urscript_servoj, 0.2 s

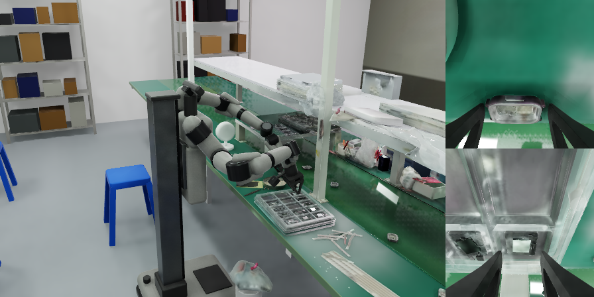R joints 51 99 77 -127 -21 -58 -62, 411 -302 55, 31 -4 -95, 11 99 0, 36. L joints -72 18 -82 -85 -43 -20 -59, 510 -40 14, 30 -1 -96, 1 100 0, 61. Torso joints 492. Base. Camera -541 -1611 830, 39 86 -34, 91 -41 0
servoj([0.8947, 1.7296, 1.3370, -2.2202, -0.3689, -1.0045, -1.0846]) # right
rq_move(153) # right
servoj([-1.2616, 0.3172, -1.4336, -1.4847, -0.7590, -0.3455, -1.0315]) # left
rq_move(83) # left
set_torso([0.492])
set_base([0.000, 0.000, 0.0000])

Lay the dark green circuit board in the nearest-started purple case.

servoj([0.8989, 1.7297, 1.3354, -2.2231, -0.3792, -0.9961, -1.0759]) # right
servoj([-1.2616, 0.3166, -1.4338, -1.4847, -0.7590, -0.3455, -1.0330]) # left
rq_move(82) # left
